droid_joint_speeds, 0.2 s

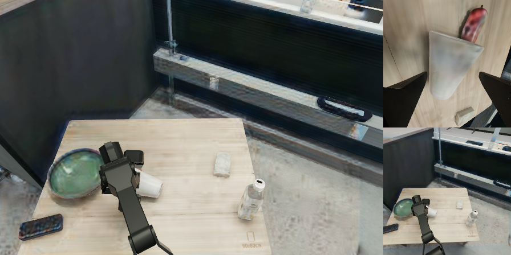R joints 24 131 119 -55 15 -63, 508 174 90, 44 -9 -89, 89 -8 44, 85. Camera 99 37 841, 65 -6 -76, -7 -100 3

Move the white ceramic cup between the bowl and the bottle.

[-0.04, 0.18, 0.32, -0.35, 0.01, 0.31, 0.00]
